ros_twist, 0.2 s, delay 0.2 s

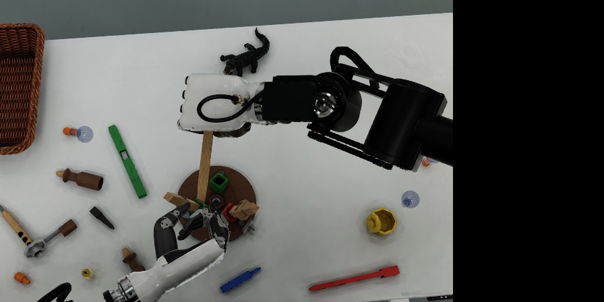R 428 12 203, -25 16 -96, 20 97 11, 13, tips -66 120 166, -74 160 184, -68 118 134, -87 121 123, -107 124 112. L 310 33 199, 90 -14 -41, -17 -99 -3, 28, tips 29 115 189, 31 179 200, 38 127 148, 59 132 142, 80 135 135. Camera 102 10 931, 37 -3 -93, -9 -100 0

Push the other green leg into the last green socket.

right_twist: {linear: {x: 0.005, y: 0.004, z: 0.012}, angular: {x: 0.03, y: -0.01, z: 0.00}}
right_gripper: {position: 0.000}
right_thumb: {thumb_x: 0.000, thumb_y: 0.000, thumb_z: 0.000}
right_index: {index_x: 0.000, index_y: 0.000, index_z: 0.000}
right_middle: {middle_x: 0.000, middle_y: 0.000, middle_z: 0.000}
right_ring: {ring_x: 0.000, ring_y: 0.000, ring_z: 0.000}
right_little: {little_x: 0.000, little_y: 0.000, little_z: 0.000}
left_twist: {linear: {x: 0.005, y: 0.001, z: 0.000}, angular: {x: 0.00, y: 0.00, z: 0.00}}
left_gripper: {position: 0.033}
left_thumb: {thumb_x: 0.000, thumb_y: 0.000, thumb_z: 0.000}
left_index: {index_x: 0.000, index_y: 0.000, index_z: 0.000}
left_middle: {middle_x: 0.000, middle_y: 0.000, middle_z: 0.000}
left_ring: {ring_x: 0.000, ring_y: 0.000, ring_z: 0.000}
left_little: {little_x: 0.000, little_y: 0.000, little_z: 0.000}
